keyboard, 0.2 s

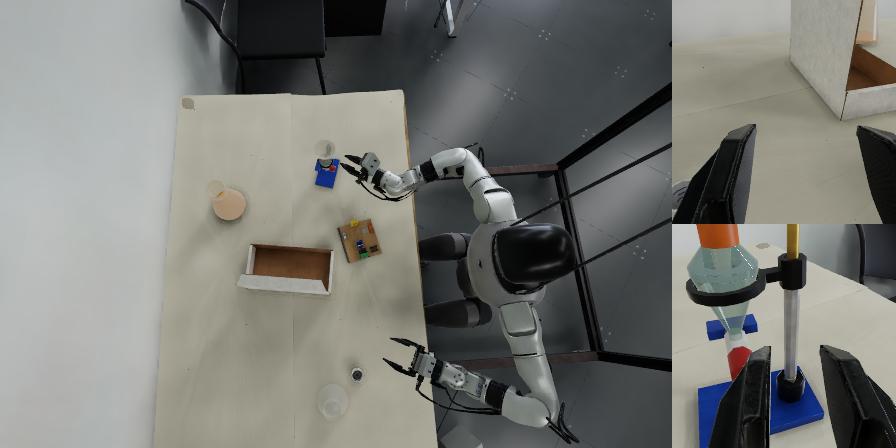R 29 1040 469, -85 11 51, 51 -1 86, 23. L 140 1001 -78, -91 11 40, 40 0 92, 49. Camera 1143, 0 97 25, 100 0 0

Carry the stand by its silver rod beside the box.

-
